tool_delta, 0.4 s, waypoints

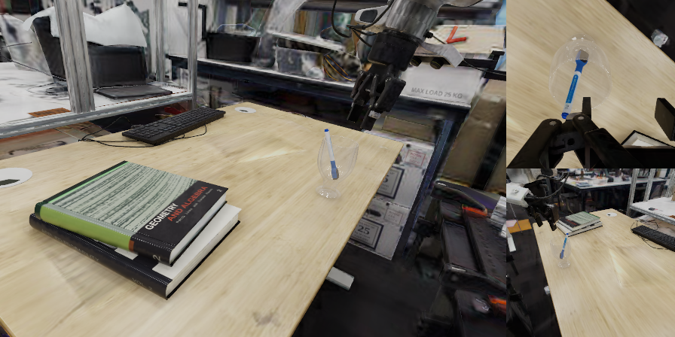R 236 150 589, -20 98 -7, 8 -6 -100, 64. Camera 346, 5 43 90, 99 -11 0

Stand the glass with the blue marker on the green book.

R504494576501499500470
